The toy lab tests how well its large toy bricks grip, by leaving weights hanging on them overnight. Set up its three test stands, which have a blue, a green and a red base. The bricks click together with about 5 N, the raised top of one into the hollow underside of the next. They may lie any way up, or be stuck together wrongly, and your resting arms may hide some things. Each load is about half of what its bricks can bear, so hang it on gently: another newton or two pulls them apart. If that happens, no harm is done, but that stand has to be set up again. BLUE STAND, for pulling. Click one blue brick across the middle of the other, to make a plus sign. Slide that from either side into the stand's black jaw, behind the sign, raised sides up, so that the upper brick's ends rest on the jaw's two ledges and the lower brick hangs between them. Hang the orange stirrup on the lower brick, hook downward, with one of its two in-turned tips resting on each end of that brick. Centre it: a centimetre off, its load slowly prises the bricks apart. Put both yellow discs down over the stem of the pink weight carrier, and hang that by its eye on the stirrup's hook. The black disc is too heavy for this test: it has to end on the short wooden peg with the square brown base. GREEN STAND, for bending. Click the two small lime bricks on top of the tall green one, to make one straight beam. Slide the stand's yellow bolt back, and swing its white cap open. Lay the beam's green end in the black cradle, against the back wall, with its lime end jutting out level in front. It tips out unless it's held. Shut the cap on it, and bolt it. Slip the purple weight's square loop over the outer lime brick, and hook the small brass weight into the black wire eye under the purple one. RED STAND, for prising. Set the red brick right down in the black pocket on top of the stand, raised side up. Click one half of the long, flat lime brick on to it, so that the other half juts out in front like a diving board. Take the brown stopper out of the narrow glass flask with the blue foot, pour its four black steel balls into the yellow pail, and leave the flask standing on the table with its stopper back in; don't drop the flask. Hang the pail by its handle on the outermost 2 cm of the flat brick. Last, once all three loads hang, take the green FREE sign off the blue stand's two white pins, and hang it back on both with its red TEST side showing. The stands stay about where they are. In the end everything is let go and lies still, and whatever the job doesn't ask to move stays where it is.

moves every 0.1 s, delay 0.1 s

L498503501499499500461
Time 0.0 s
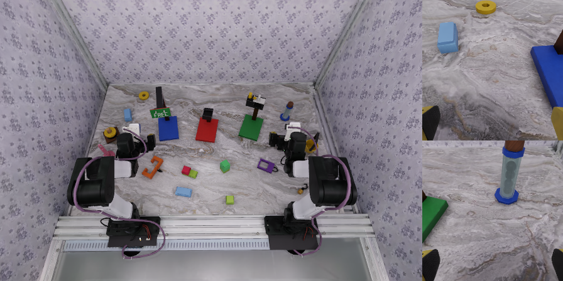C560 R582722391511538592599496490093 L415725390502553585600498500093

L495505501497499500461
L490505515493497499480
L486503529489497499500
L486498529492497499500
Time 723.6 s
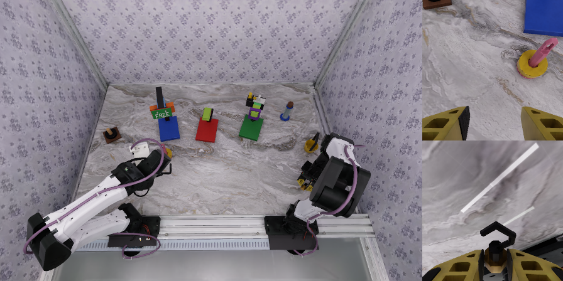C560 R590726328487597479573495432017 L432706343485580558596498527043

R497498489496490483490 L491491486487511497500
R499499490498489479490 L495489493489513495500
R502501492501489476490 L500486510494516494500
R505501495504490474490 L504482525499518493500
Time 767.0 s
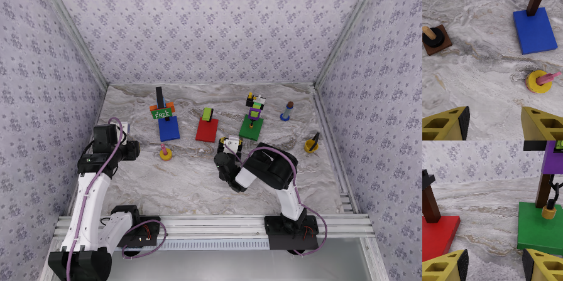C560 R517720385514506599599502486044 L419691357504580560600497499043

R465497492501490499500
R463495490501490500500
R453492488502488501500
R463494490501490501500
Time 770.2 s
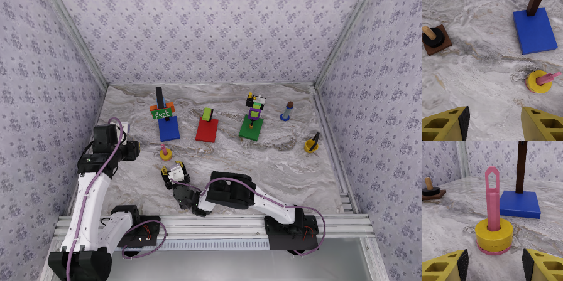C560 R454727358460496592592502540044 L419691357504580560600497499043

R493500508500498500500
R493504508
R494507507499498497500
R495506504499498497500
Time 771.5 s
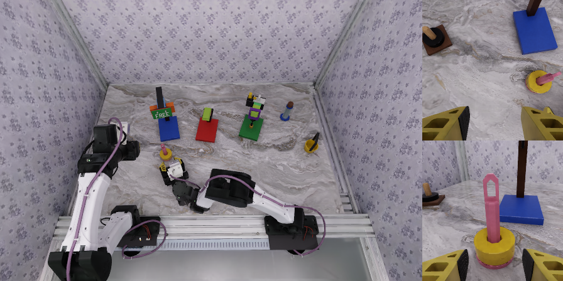C560 R452726361460495592592504540044 L419691357504580560600497499043

R497505499499498497500
R498504500
R499502500
hold
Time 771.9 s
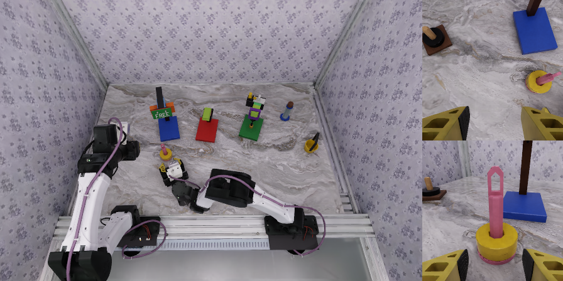C560 R452727361459497591591501542044 L419691357504580560600497499043

hold
hold
R497499507500504500500
R495498511500507500500
R494498514500508500500
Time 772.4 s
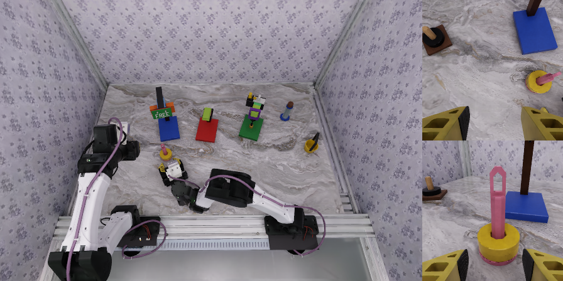C560 R450726361459496591591502542044 L419691357504580560600497499043

R500501514500509499500
R504505511500509498500
R506506510500509497500
R505505509500509497500
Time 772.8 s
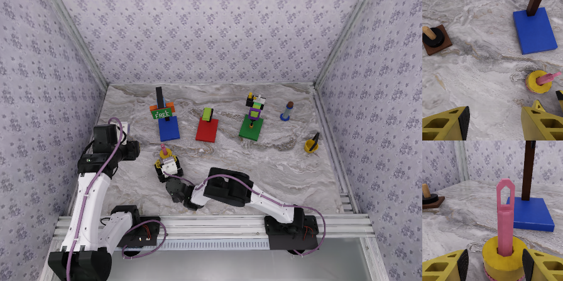C560 R447725365463496593593502537044 L419691357504580560600497499043

R504502510500509498500
R504502511500509498500
R505503510500508498500
R506505507500507498500
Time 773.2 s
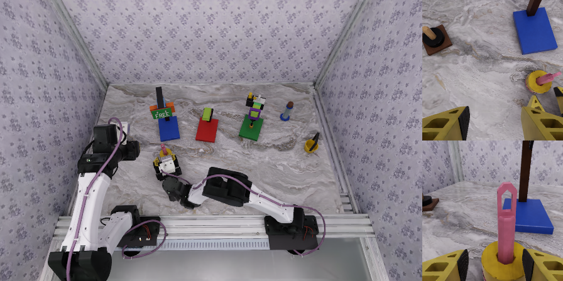C560 R446725367467495594594502533044 L419691357504580560600497499043

R507505504500506498500
R507505503500505498500
R506503503500504499500
R506503502500504499500
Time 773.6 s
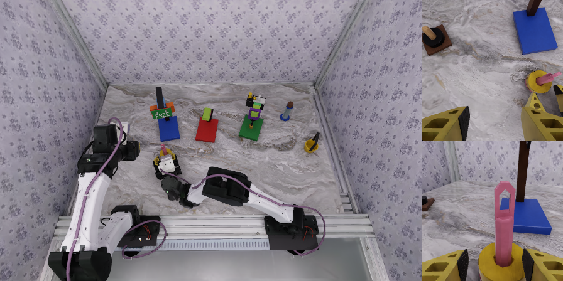C560 R446725368469496595595501531044 L419691357504580560600497499043

R506503502500504499500
R506503502500504499500
R506503502500504499500
R506503502500504499500
R505503502500503499500
R503502501
R502501501
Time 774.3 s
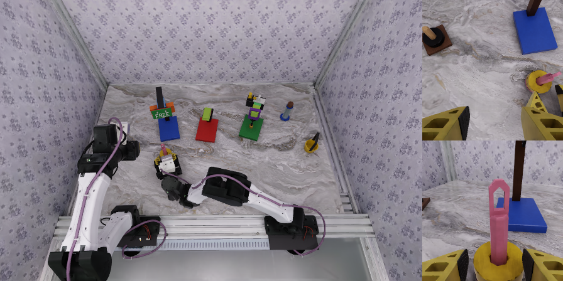C560 R448726368471496596596501529044 L419691357504580560600497499043

hold
R499500506500502500500
R498500510
R497500512
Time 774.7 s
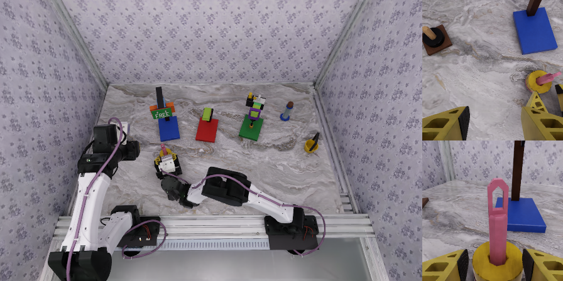C560 R447725369472496596596501528044 L419691357504580560600497499043

R499501509500502499500
R498502507
R497502506
R497501508500501499500
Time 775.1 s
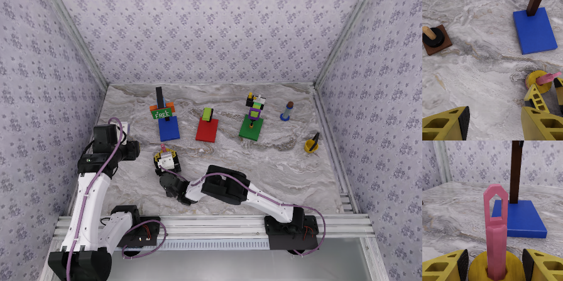C560 R447726372474496596597501526044 L419691357504580560600497499043

R497501509
R498500508500502500500
R499501505
R499502502
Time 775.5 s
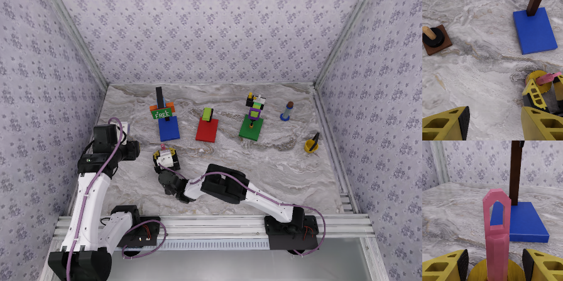C560 R446725374476495597597501525044 L419691357504580560600497499043

R500502500500500499463
R500501500500500500463
R500501500500500500483
R500500500500500500492
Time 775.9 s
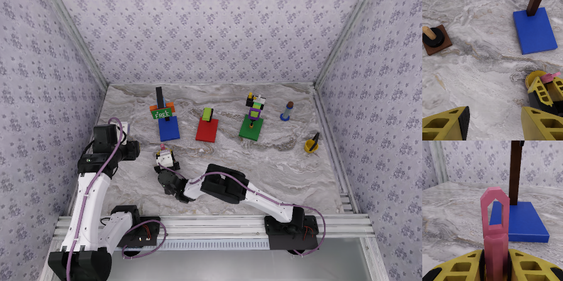C560 R446726375476496597597500524016 L419691357504580560600497499043

R500500500500500500492
R500501500500500500492
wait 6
L500502495498500500500
L500503490497500500500
R500485500500499501490 L487502486496494500500
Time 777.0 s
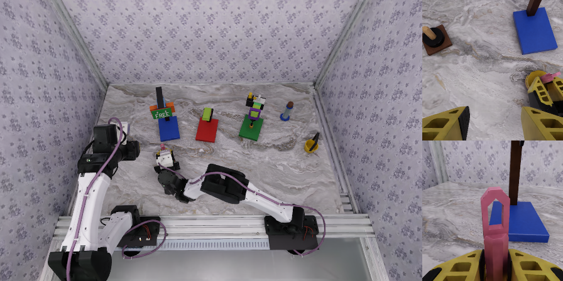C560 R446726375476496597597500524016 L419691356504580560600497499043

R501470500501499503490 L474500483496487499500
R501470499501499503490 L476499485496488499500
R502456499501499504490 L475497484497487499500
R503441499502499506490 L473495483497486499500
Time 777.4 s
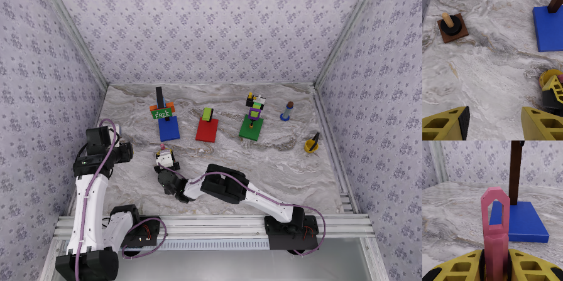C560 R446726375476496597597499524016 L412692353497582557599497511043

R502441499502499507490 L478494486498488499500
R497431503503498511490 L480491488500489500500
R493428506503496511490 L479489489501489500500
R491433507503495511490 L478488490501488500500
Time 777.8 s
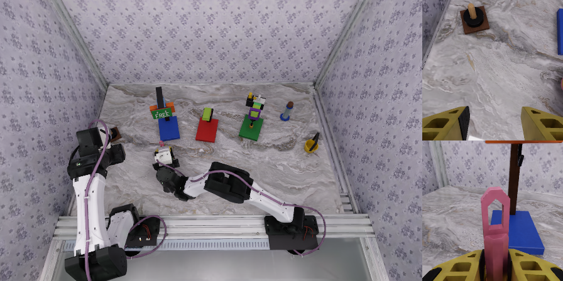C560 R446718375476496597597499524016 L404692349489583555597496525043

R494431517504497511490 L487490493501493500500
R497428526505498512490 L497493496
R499432525505498512490 L500496497
R501447526504499509490 L501496497
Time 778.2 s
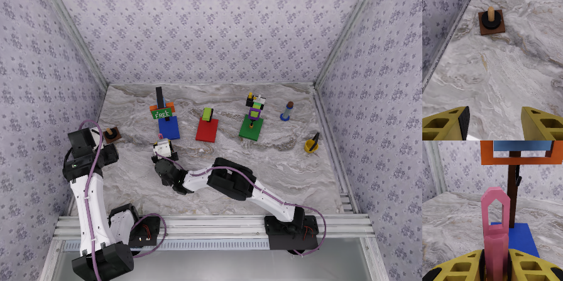C560 R446712381477496597597500523016 L399690347484582555594497533043

R500461522503499507490 L501496497
R497470518503499505490 L502496497
R496477515503498504490 L502496497
R496484513502498503490 L502496498
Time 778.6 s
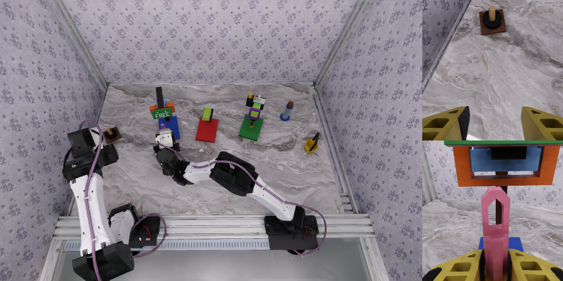C560 R449708390482494598598501519016 L399690347484582555594497533043

R495489507502497502490 L502496498
R495492507501497502490 L502496498
R494490506502497503490 L502496498
R494487507502498504490 L502496498
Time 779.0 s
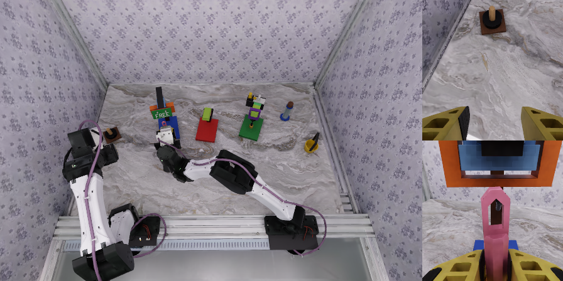C560 R449710393482496598598498518016 L399690347484582555594497533043

R495486508502498505490 L502496498
R496486508502498505490 L502496498
R496486508503498505490 L502496498
R496485507503498505490 L501497499
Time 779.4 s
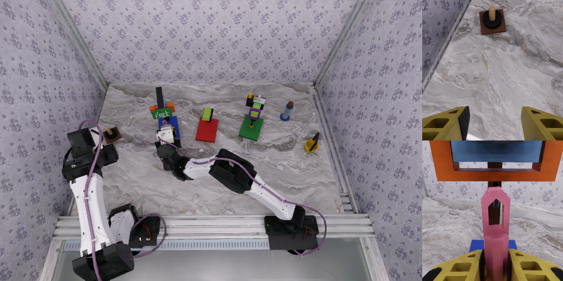C560 R450712396484496599599498516016 L399689347484582555594497533043

R495484504503498505490
R494481502503497506490
R493479500503497506490
R493479500503497506490
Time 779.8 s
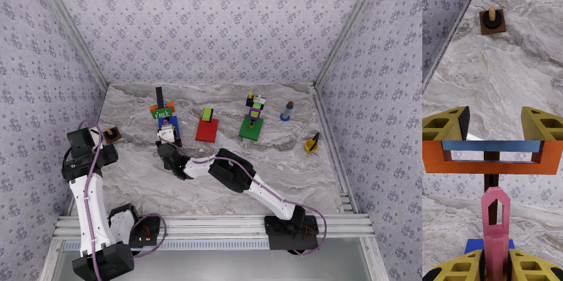C560 R450713397485496599599497515016 L399689347484582554594496533043

R493479500503497506490
R493480500503497506490
R494480500503497506490
R494481500503497506490
R494481500502497506490
R494481499502497506490
R494481500503497506490
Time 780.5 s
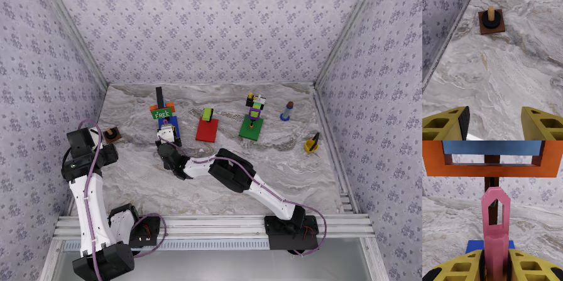C560 R450713397485496599599497515016 L400689347484582555594496533043

R494480500503497506490
R494480499503497506490
R494480500503497506490
R494480500503497506490
R494480500503497506490
R494480499503497506490
R494480499503497506490
R494481500503497506490
R495480500503497506490
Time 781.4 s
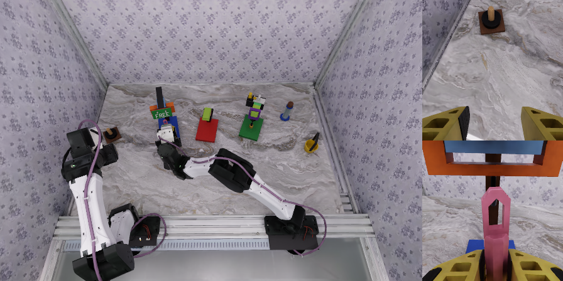C560 R450713397484496599599497516016 L400689347484582555594496533043

R495481500503497506490
R495481500503498506490
R496481500503498506490
R496481500503498506490
R496482500502498506490
R496482500502498506490
R496482500502498506490
R496481500503498506490
R496482499503498506490
R497482500502498506490
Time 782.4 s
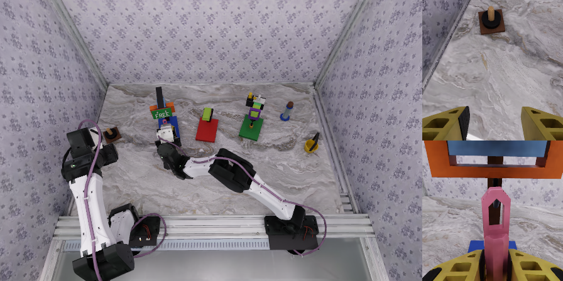C560 R449712397483496598599497517016 L400689347484582555594496533043

R497482500502499506490
R497483500502499506490
R497483500502499506490
R498484500502499505490
R498484499502499505490
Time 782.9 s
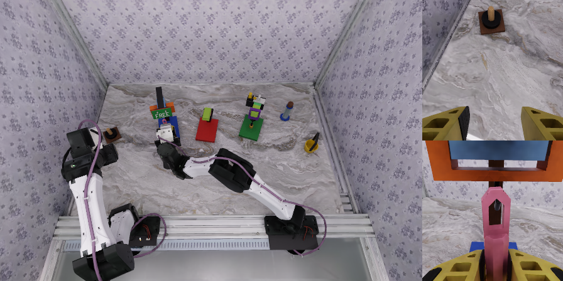C560 R449712397483496598598497517016 L400689347484582555594496533043

R498485499502499505490
R498485500502499505490
R498484499502499505490
R498484499502499505490
R498485499502499505490
R498485500502499505490
R498485499502499505490
R498484499502499505490
R498485500502499505490
R498484499502499505490
R498484499502499505490
R498484500502499505490
R498485500502499505490
R498484499502499505490
R498485499502499505490
R498484499502499505490
R498485500502499505490
R498485499502499505490
R498485500502499505490
R498485499502499505490
R498485499502499505490
R498484499502499505490
R498485500502499505490
R498485500502499505490
R498485499502499505490
R498485499502499505490
R498484499502499505490
R498484500502499505490
R498485499502499505490
R498485499502499505490
R498484500502499505490
R498485499502499505490
R498484499502499505490
R498485500502499505490
R498484499502499505490
R498485499502499505490
R498485499502499505490
R498485499502499505490
R498484499502499505490
R498484500502499505490
R498485500502499505490
R498485499502499505490
R498485499502499505490
R498485499502499505490
R498485500502499505490
R498485500502499505490
R498485500502499505490
R498485500502499505490
R498485499502499505490
R499486499502499505490
R499486500502499504490
R499487500502499504490
R500488500502500504490
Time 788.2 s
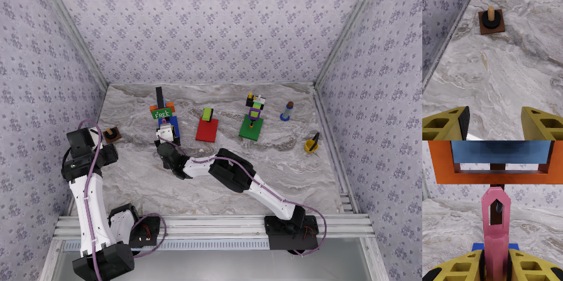C560 R449711397482495598598498518016 L400689347484582555594496533043

R500488500502500504490
R500488500501500503490
R500489500501500503490
R500489500501500503490
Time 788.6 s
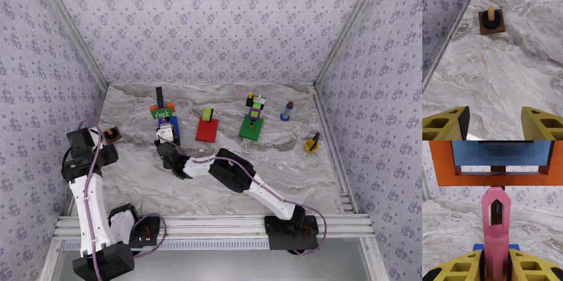C560 R448711397482495598598499518016 L400689347484582555594496533043

R500489500501500503490
R500489500501500503490
R501489500501500503490
R500489500501500503490
R500490500501500503490
R500490500501500503490
R501490500501500503490
R501490500501500503490
R501490500
R501490500
R500490500
R501490500
R501491500
R500491500
R500491500
R501491500
R500491500
R500491499
R501491500
R501491500
R501491500
R500491500
R500491500
R500491500
R501492500
R501492500
R501492500
R501494500
R501496500
